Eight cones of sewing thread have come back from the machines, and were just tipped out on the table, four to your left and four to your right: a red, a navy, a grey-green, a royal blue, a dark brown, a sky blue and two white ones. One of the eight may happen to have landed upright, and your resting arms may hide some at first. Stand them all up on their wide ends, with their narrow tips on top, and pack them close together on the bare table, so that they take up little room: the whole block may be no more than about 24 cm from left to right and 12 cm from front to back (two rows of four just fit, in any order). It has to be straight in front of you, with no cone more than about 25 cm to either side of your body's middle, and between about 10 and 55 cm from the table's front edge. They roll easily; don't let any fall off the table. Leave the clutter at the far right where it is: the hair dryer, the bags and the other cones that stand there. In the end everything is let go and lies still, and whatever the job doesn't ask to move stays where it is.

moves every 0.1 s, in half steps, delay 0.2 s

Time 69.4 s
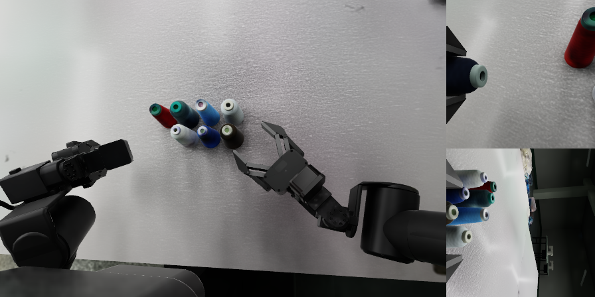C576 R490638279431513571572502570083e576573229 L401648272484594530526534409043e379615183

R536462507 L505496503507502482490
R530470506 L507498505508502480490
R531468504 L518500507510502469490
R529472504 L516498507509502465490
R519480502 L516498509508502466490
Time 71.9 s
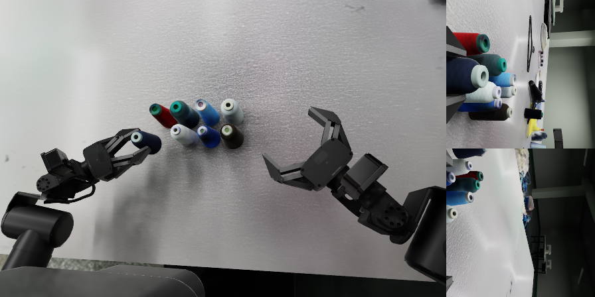C576 R504625281431512571572502570106e582558216 L428652282584518550552499414043e371609178

L509512506
L509508506
L505506507
L507504507
L507506507e488502513
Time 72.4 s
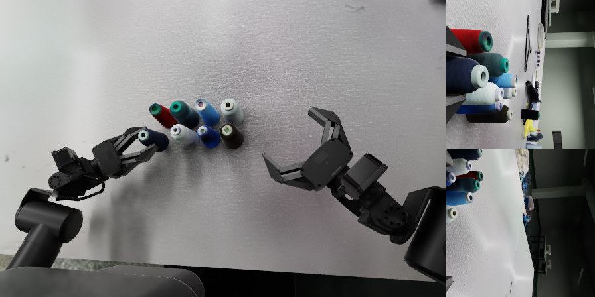C576 R504625281431512571572502570106e582558216 L431655284585515551552498414043e370611182

L505506507e487502515
L505504503
L503500504
L501498504
L499498504
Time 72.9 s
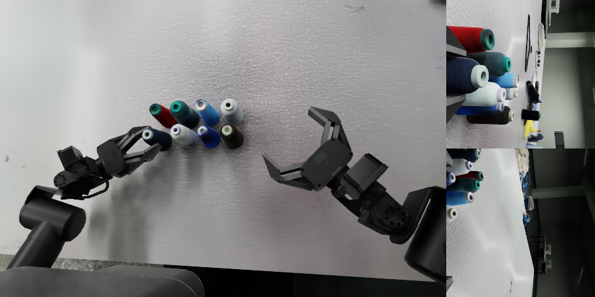C576 R504625281431512571572502570106e582558216 L432657285585515551552498415043e369612184

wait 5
L505508505
L509514506
L514514507
L509510504
L507510503e493502514
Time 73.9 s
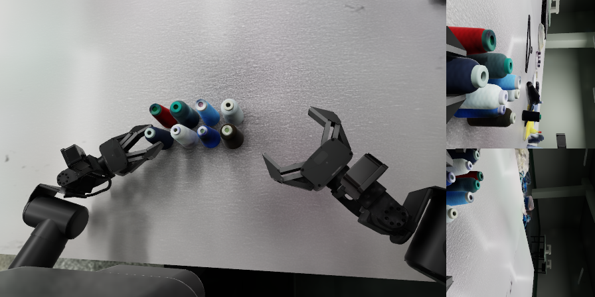C576 R504625281431512571572502570106e582558216 L433658286585515551552498415043e370613185

L504512501e491502514
L504512499
L504510501
L504508501
L504506499500500498518
